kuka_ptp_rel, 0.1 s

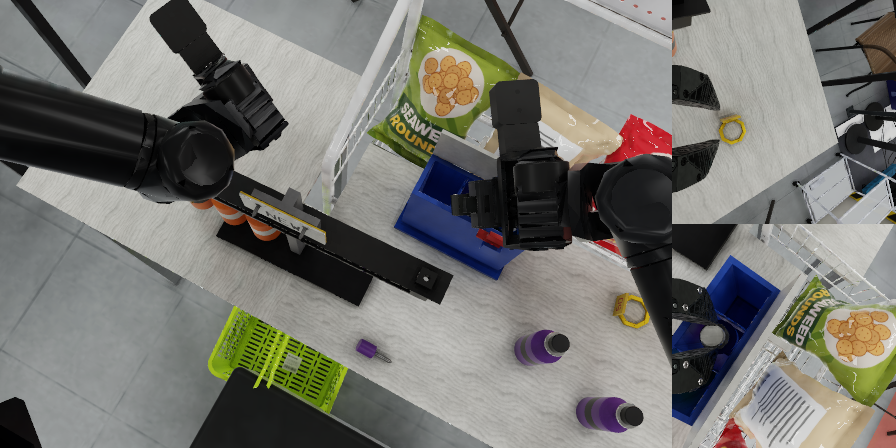R joints -79 -22 72 -73 -128 71 -59, 519 -27 165, 24 16 -96, 53 -85 0, 24. L joints 67 131 43 -119 162 -54 69, 500 362 171, 31 47 -83, 90 -43 10, 33. Camera 208 27 975, 23 12 -96, 46 -89 0

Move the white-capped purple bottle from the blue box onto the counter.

R: PTP_REL {A1 -1.23, A2 -0.07, A3 0.10, A4 0.30, A5 -2.28, A6 0.53, A7 -1.31}
R: GRIP(9.7)
L: GRIP(32.1)
